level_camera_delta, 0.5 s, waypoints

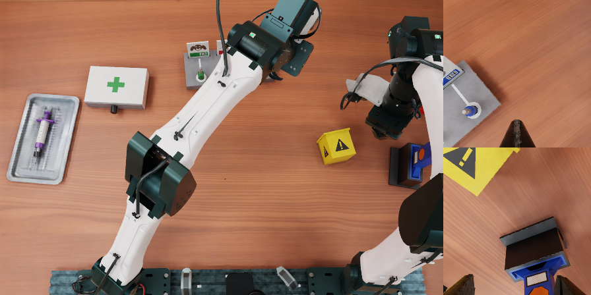R 330 728 288, 13 99 -11, 63 0 78, 51. L 138 692 447, 35 79 51, 83 -1 -56, 0. Camera 897, -1 95 32, 100 1 0

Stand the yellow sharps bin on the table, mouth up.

R425574539496579498501 L500500500500500500500
